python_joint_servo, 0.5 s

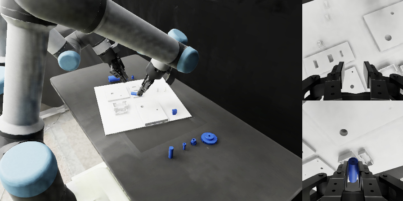R joints -177 -69 103 -104 -67 48, 484 3 116, -32 38 -87, -76 -65 0, 13. L joints -204 -83 138 -174 -98 14, 484 142 123, 39 -32 -86, -65 -76 -1, 28. Camera 19 -702 660, 49 66 -57, 81 -59 0
right.servo_j([-3.097, -1.209, 1.796, -1.815, -1.167, 0.841])
right.gripper.move(0.013)
left.servo_j([-3.564, -1.455, 2.400, -3.028, -1.709, 0.249])
left.gripper.move(0.028)

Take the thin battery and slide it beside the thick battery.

right.gripper.move(0.000)
left.servo_j([-3.787, -1.521, 2.402, -2.972, -1.683, 0.205])
